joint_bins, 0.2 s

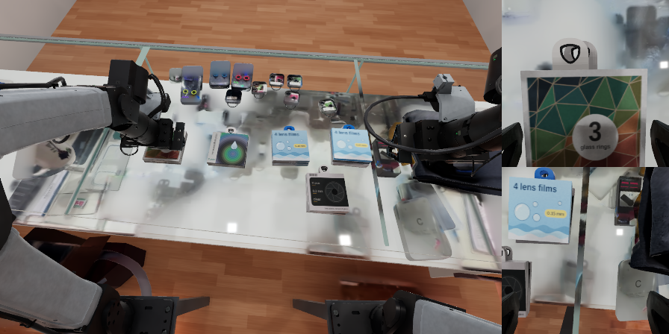R joints -16 80 64 -55 -6 -15, 301 -315 154, 35 1 -94, 1 -100 -1, 98. L joints -2 105 62 -28 1 1, 390 233 36, 34 -3 -94, -6 -100 1, 97. Camera 52 2 559, 46 1 -89, 2 -100 0

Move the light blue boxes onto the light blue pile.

149 158 141 138 137 152 255 128 117 129 120 127 129 255
